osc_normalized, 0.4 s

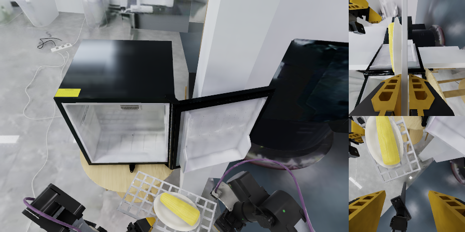R 155 -177 280, 16 30 -94, 91 -42 2, 78. L 87 56 153, 81 -58 0, 1 2 -100, 8. Camera -114 -39 991, 65 15 -75, 29 -96 6

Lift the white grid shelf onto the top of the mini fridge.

[0.101, -0.472, 0.047, 0.094, -0.076, -0.288, -0.93, 0.000, 0.000, 0.000, 0.000, 0.000, 0.000, 1.00]
